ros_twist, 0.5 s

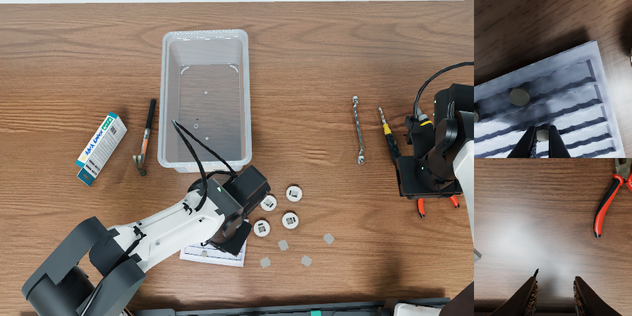R 245 -290 142, -1 1 -100, 4 -100 -1, 26. L 179 62 24, -2 1 -100, -47 -88 0, 10. Camera 24 4 926, 34 3 -94, 0 -100 -3

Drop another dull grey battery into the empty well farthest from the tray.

right_twist: {linear: {x: 0.000, y: 0.000, z: 0.000}, angular: {x: 0.00, y: 0.00, z: 0.00}}
right_gripper: {position: 0.025}
left_twist: {linear: {x: 0.034, y: -0.059, z: 0.127}, angular: {x: -0.06, y: -0.03, z: 0.06}}
left_gripper: {position: 0.007}
